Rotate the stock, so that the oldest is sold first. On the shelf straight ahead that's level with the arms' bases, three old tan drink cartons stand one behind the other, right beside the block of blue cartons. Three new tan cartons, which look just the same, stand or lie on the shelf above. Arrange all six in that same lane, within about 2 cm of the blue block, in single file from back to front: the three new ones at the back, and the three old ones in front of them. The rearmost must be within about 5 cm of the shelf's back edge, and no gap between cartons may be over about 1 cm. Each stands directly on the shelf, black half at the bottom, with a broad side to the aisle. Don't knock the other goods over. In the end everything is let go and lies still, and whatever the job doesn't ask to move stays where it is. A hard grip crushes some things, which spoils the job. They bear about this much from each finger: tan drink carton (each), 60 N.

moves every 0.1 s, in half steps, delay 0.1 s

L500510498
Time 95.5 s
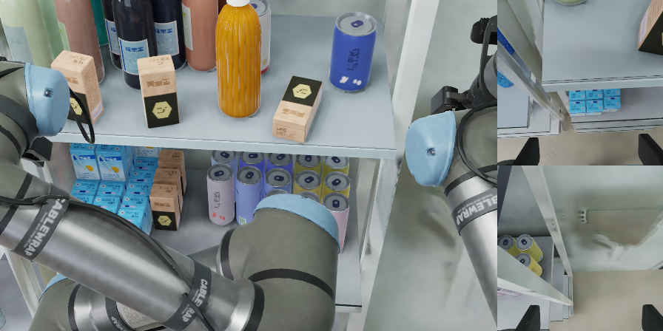C546 R586676439505587550600500490088 L412679423504588547600500491088

L500540492494502501500
L499582484487506502500
L498620477479508504500
L499650471476510508500
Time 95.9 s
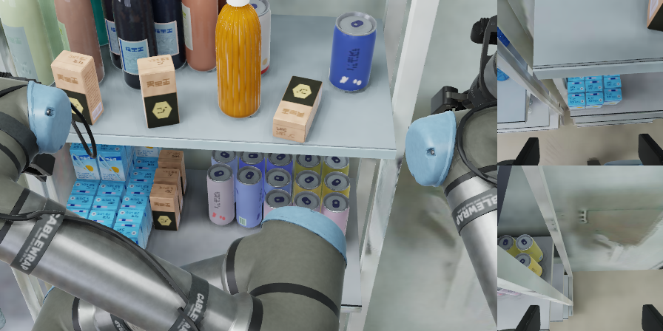C546 R586676439505587550600500490088 L412689421505591542599500488088

L502670470476510510500
L504680468477510514500
L506678471477508516500
L510666471481506517500
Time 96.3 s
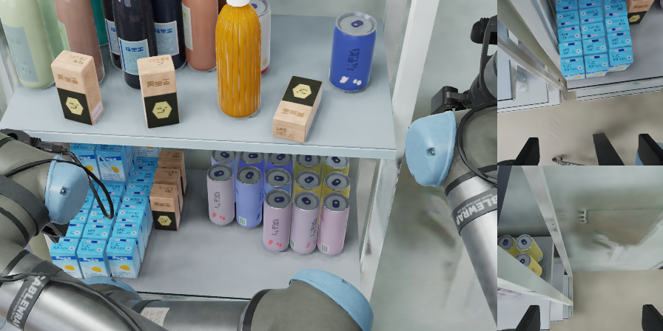C546 R586676439505587550600500490088 L412720415501596527598505482088

L509642473485506515500
L508610477489504512500
L507568487494502509500
L503530494
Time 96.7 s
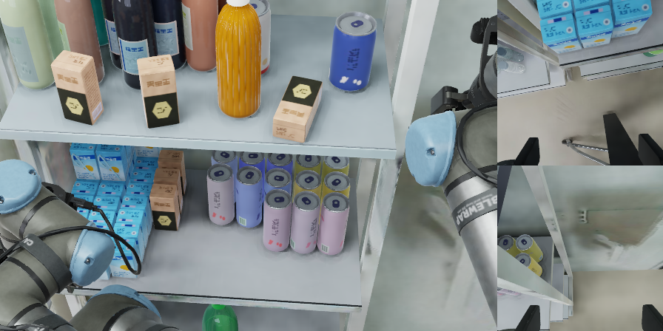C546 R586676439505587550600500490088 L413744411493598518597511478088

L500506498
hold
hold
hold
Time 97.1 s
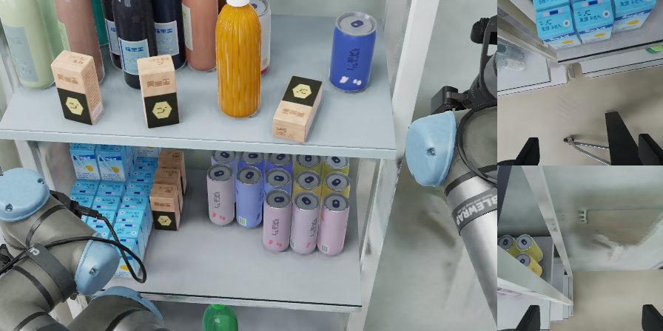C546 R586676439505587550600500490088 L414747410491598518597513478088

hold
L499500504
L496500511
L492498523504500501500
L490496533507498503500
L489496547511498504500
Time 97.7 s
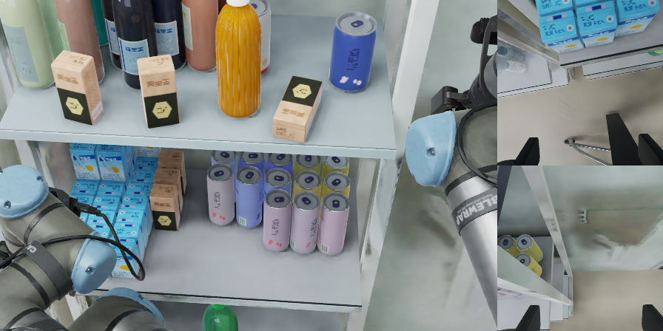C546 R586676439505587550600500490088 L413746413491598519597513479088

L491498557511498504500
L493500568514498503500
L500500575516496501500
L507502581518496501500
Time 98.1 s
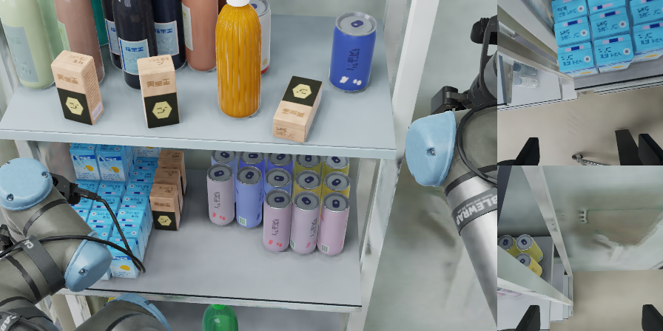C546 R586676439505587550600500490088 L411745424488595527597518481088

L516504587520496500500
L527508591521498498500
L538510591521498496500
L550510589522498494500
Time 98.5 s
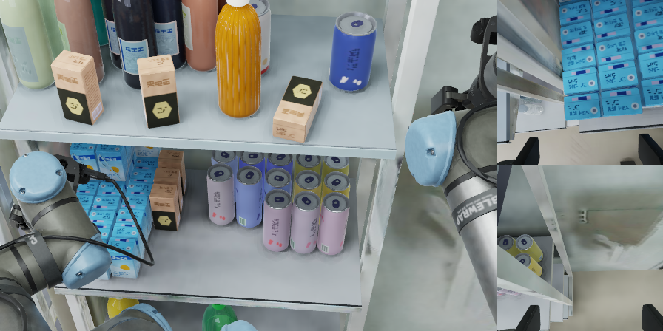C546 R586676439505587550600500490088 L414746440487591539597520486088

L561512583524498492500
L571514577525500488500
L581516568523500488500
L584514559521500486500
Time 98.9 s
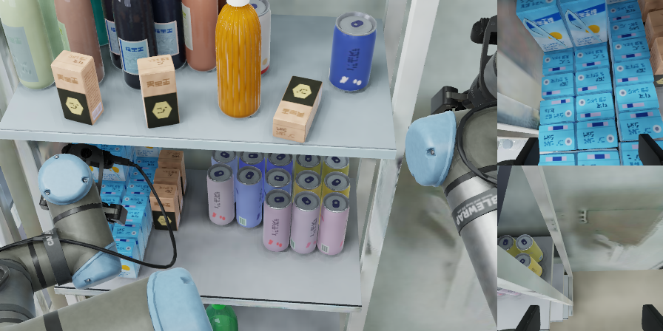C546 R586676439505587550600500490088 L425748455492585553598516490088

L588516550519502485500
L584514539517502485500
L582514528515502485500
L575512521515502487500
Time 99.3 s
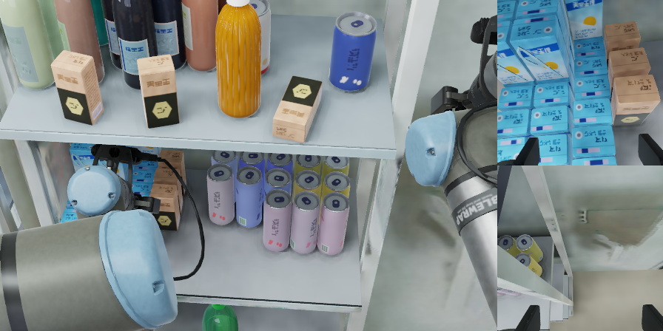C546 R586676439505587550600500490088 L440750464499578563599508490088

L567512513513502486500
L557510509508502489500
L542506504506502491500
L526504501
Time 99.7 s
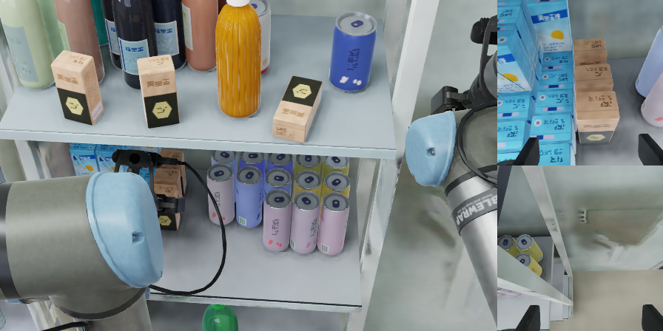C546 R586676439505587550600500490088 L452752466506573568599501490088

L510502500
L504502499
hold
hold
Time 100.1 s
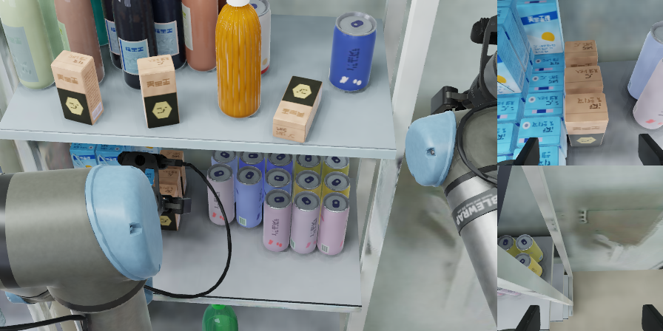C546 R586676439505587550600500490088 L454752467507572569599500489088

hold
L502506509496500499479
L502514519490498500479
L503518527487498502480
L503518527487498502500
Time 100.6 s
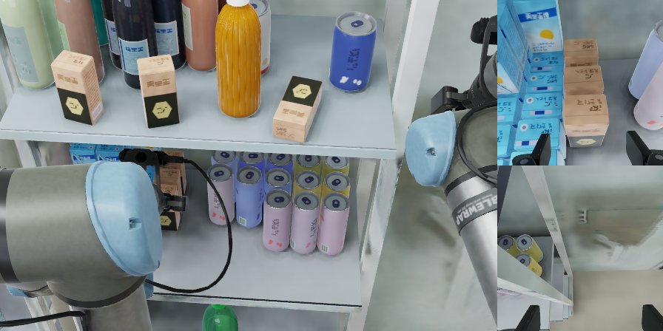C546 R586676439505587550600500490088 L455754469507575566599500490068

L503512517492500500500
L503510517494500501500
L501512515
L501512518496500501500
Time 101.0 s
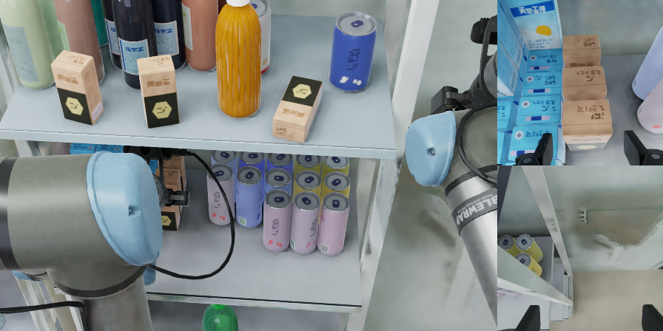C546 R586676439505587550600500490088 L455756472506578562600500490067

L501510515
L503508517
L503510515
L501506515
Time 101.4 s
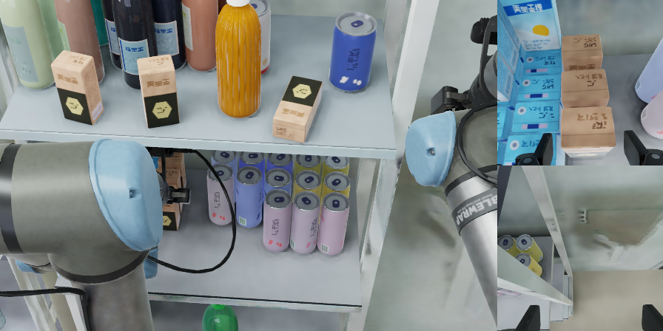C546 R586676439505587550600500490088 L455758475506579561600500490067

L500506512
L502506513
L500504508
L501502504500500500464
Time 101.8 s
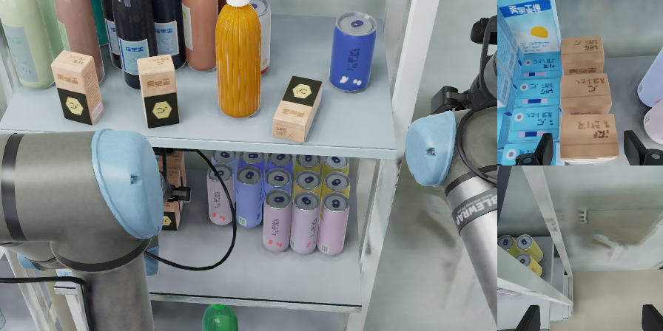C546 R586676439505587550600500490088 L455760477506579561600500490067

L500500502500500500464
L500500502500500500466
L500500502500500500481
L500500502500500500482
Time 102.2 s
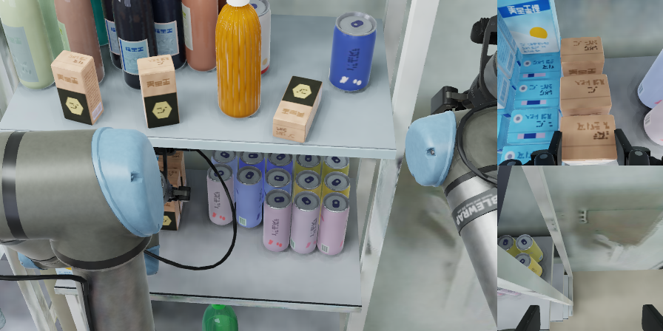C546 R586676439505587550600500490088 L455760477506579561600500490048

L500500502500500500482
L500496500500500500482
L500494498
L502486488
L503478482
L504476478
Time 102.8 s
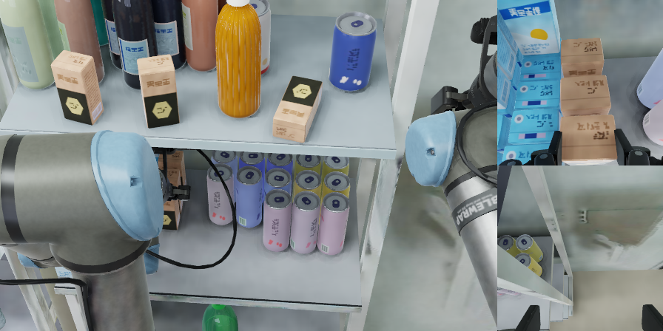C546 R586676439505587550600500490088 L456759476506579561600500490048

L503486486
L501494494
hold
hold
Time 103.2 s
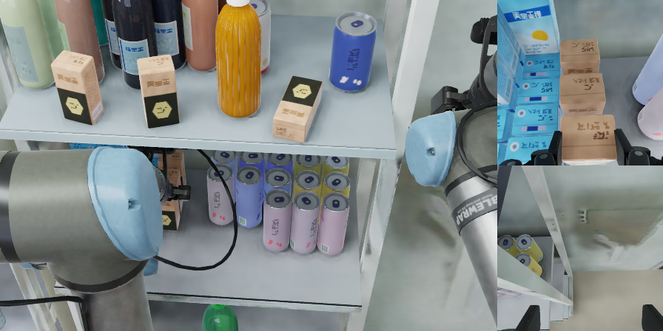C546 R586676439505587550600500490088 L456756474506579561600500490048

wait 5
L497498471
L489496408500498500490
L483502356500496500490
L485506367
L493508431
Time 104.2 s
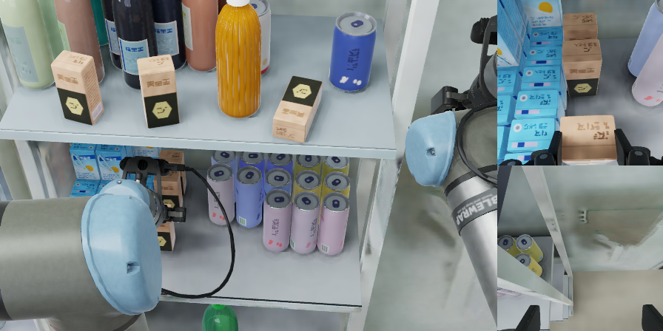C546 R586676439505587550600500490088 L454756457505579561600500492048

L499502484
hold
hold
hold
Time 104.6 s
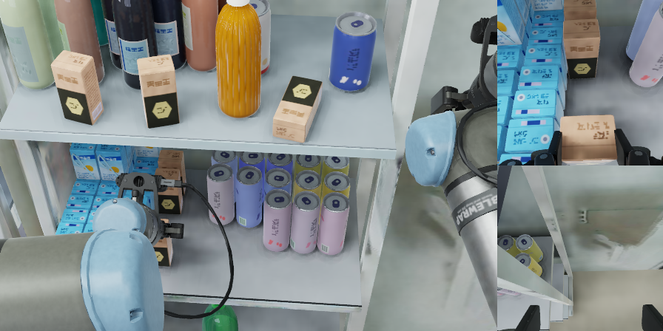C546 R586676439505587550600500490088 L454757452505579561600500492048

hold
L497506493
L495510485
L493514482
L496510489
L498510491
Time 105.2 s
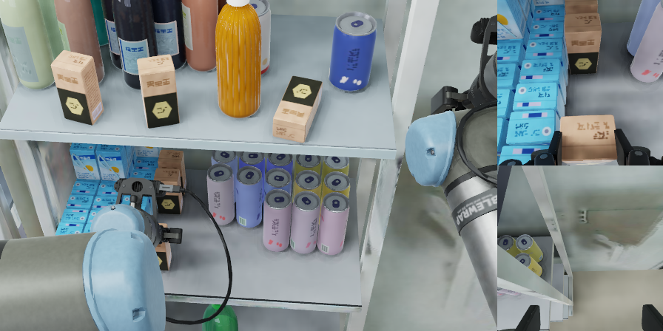C546 R586676439505587550600500490088 L453758450505579561600500492048

L499508494
L499506496
L498504500500500500518
L498504498500500500518
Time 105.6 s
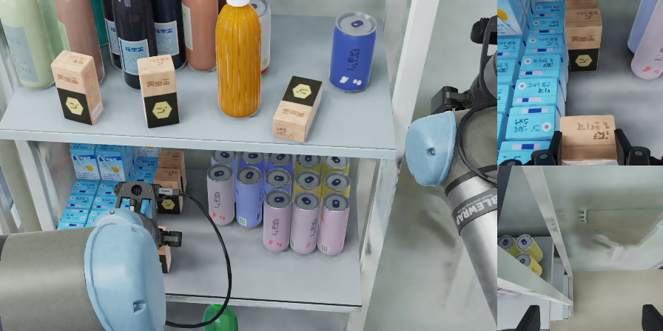C546 R586676439505587550600500490088 L453759449505579561600500492048

L498502500500500500518
L500502498500500500509
L501498496
L499494494
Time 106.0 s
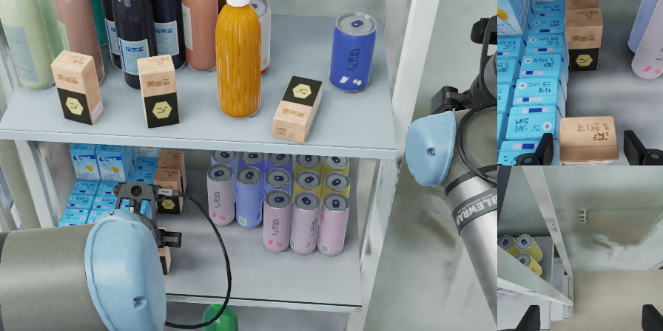C546 R586676439505587550600500490088 L453759449505579561600500492066

L498486487
L499480484
L500474480
L498474481
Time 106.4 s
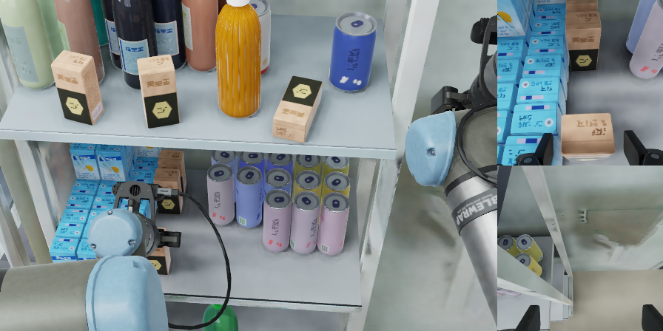C546 R586676439505587550600500490088 L453756447505579561600500492066

L497476485
L498486491
L501496496
hold
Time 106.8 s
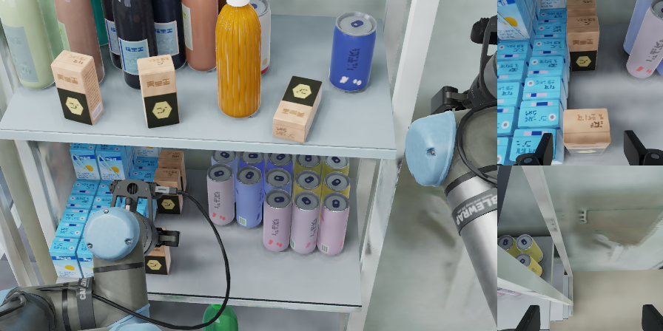C546 R586676439505587550600500490088 L452753445505579561600500492066

hold
hold
hold
L498498510
L499490535502498500500
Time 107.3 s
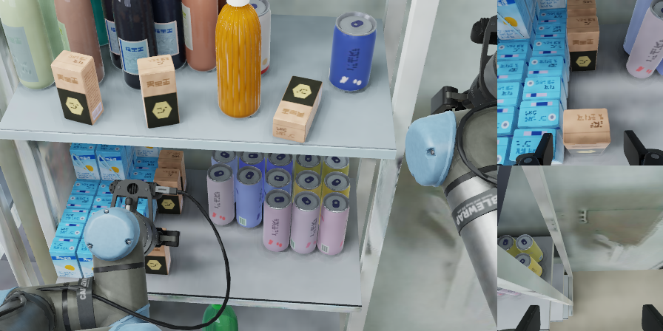C546 R586676439505587550600500490088 L452753445505579561600500492066

L501480571506498499500
L504482605508498500500
L507490624510498500500
L514504629510498500500
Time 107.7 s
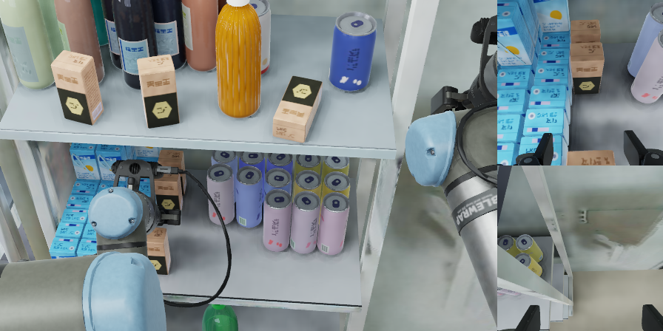C546 R586676439505587550600500490088 L453750458504576564600500493066

L516516619511498498500
L516524599509500498500
L512520563
L507510528
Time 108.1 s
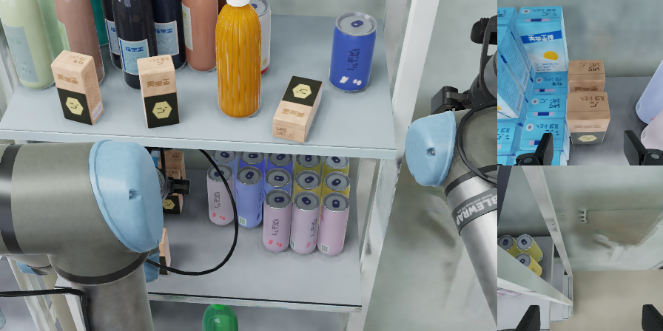C546 R586676439505587550600500490088 L455753479504572569600500494066

L503502507
hold
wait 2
L500506510494500501500
L501514518490500500500
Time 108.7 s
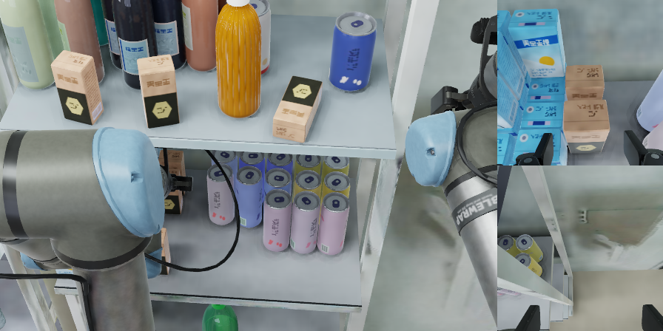C546 R586676439505587550600500490088 L456754481505572569600500494066

L501512516490500500500
L501512515
L501512515496500501500
L501514516
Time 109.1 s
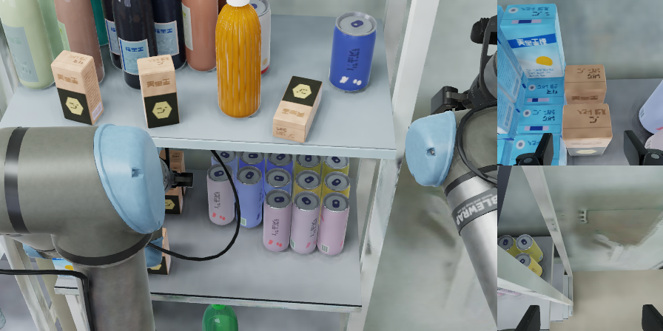C546 R586676439505587550600500490088 L456756484504576565600500494066

L501512515
L501512515
L501510516
L500508512
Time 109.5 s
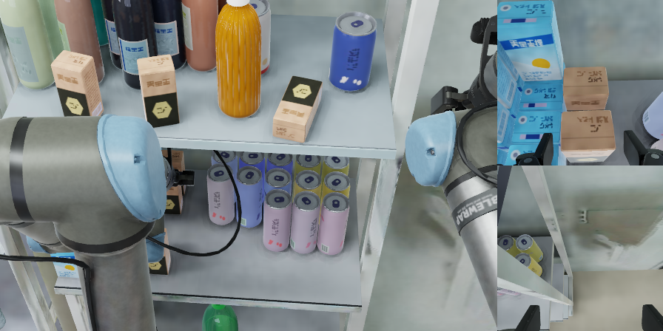C546 R586676439505587550600500490088 L456758487504576564600500494066

L500508510
L500508510
L500506508
L501502504498500500464
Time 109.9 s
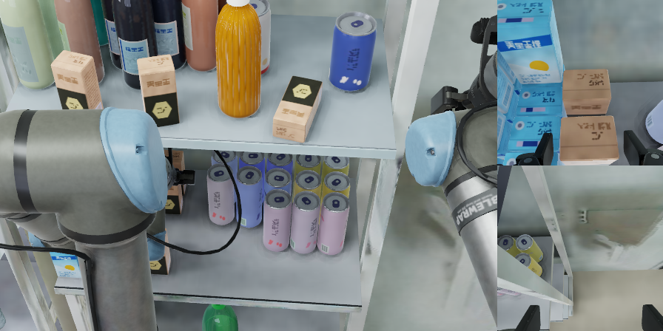C546 R586676439505587550600500490088 L456760489504576564600500494066

L500500502500500500464
L500500502500500500466
L500498502500500500481
L500500500500500500482
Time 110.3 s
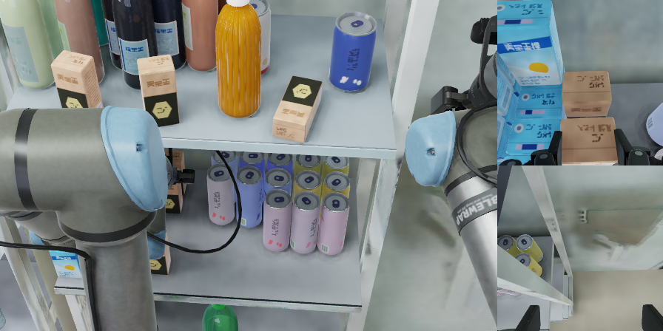C546 R586676439505587550600500490088 L456760489504576564600500494048

L500500500500500500482
L500496498500500500482
L500494498
L502486490
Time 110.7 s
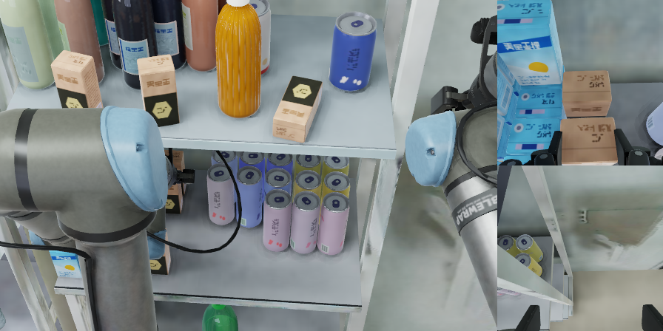C546 R586676439505587550600500490088 L456760489504577564600500494048

L503478484
L504476478
L503486486
L501496494
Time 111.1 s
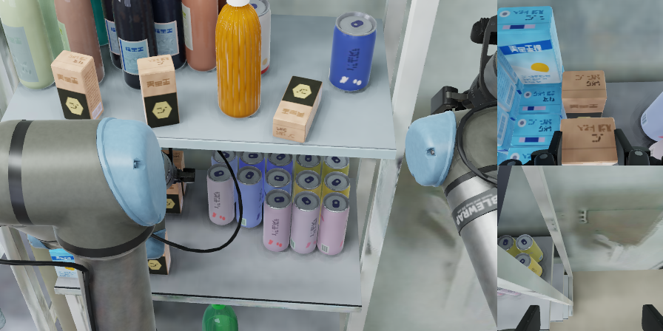C546 R586676439505587550600500490088 L457756486504577564600500494048

hold
hold
L495498471
L487498408
L484500352500502500490
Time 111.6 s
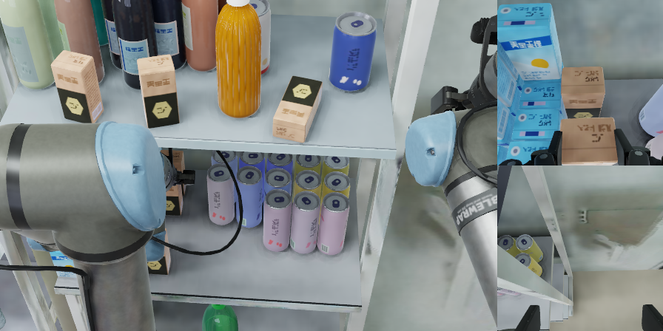C546 R586676439505587550600500490088 L457756483504577564600500494048

L488504363
L495502430
L497500483
hold
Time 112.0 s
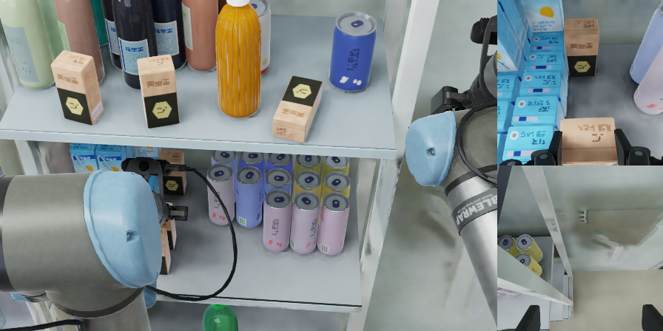C546 R586676439505587550600500490088 L455757463505577564600500493048

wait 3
L497506493
L494510487
L495514483
L496510487
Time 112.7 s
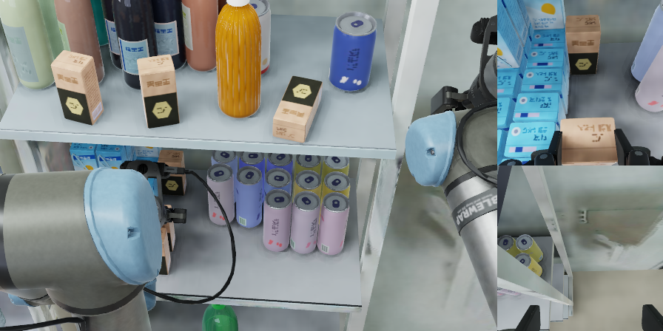C546 R586676439505587550600500490088 L454758462505577564600500493048

L498510491
L499508496
L500506498
L500502498500502500518
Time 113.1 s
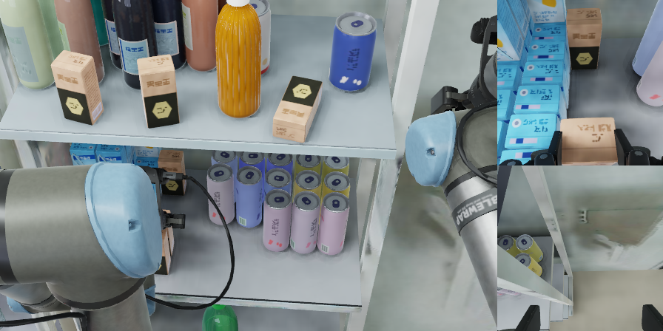C546 R586676439505587550600500490088 L454759460505577564600500493048

L500502498500502500518
L500502500500502500518
L500500500500500500509
L499496496
